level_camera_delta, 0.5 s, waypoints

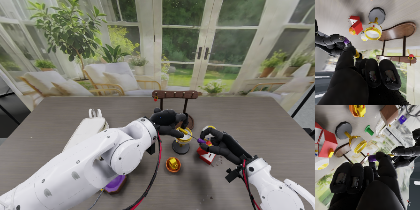R 159 434 273, -97 15 19, -20 -1 -98, 14, tips -12 -138 204, -2 -152 194, -10 -118 108, 4 -115 107, 15 -113 96. L 94 393 286, 76 64 -13, 26 -11 96, 10, tips -6 147 194, 0 152 179, -8 128 111, 4 125 96, 20 119 86. Camera 616, 0 68 73, 100 0 0

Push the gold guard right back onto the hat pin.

R500500500500500501486t499499500i500499501 L506504499500500500490t500500500i500500500
